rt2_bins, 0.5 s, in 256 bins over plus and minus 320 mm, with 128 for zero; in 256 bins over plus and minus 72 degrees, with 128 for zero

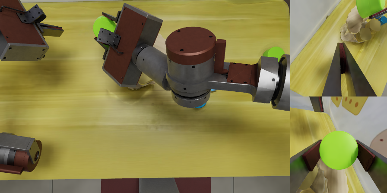R 563 155 210, 54 59 -59, 84 -37 40, 55. L 558 276 201, 18 -47 -86, -81 -57 14, 0. Camera 377 50 742, 4 1 -100, 1 -100 -1

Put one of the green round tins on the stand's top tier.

0 128 125 112 115 170 86 122 128 128 128 128 128 128 255
